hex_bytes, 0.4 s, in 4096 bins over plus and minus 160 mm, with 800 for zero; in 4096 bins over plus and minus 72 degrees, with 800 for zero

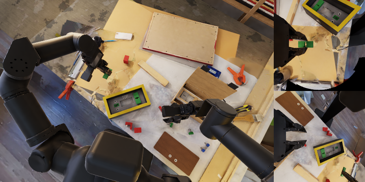R 164 816 109, -36 93 -3, -9 -1 100, 35. L -186 888 394, 15 99 3, -87 12 47, 32. Camera 957, 1 96 29, 100 -1 0

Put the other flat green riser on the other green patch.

800800800800800800ABA8986037A280B7F5667FFF
